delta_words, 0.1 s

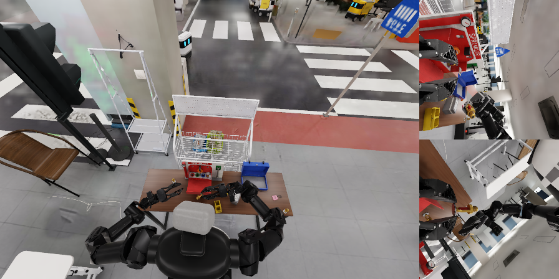R -33 1099 384, -98 16 -15, -22 -72 66, 29. L -188 1091 435, 90 -8 42, 43 12 -89, 28. Camera 1357, 1 79 62, 100 -1 0

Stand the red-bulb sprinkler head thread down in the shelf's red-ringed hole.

R left 12 up 7 away 18 tipaway 13 ccw 1 tipright 7 close 29 L right 0 open 1
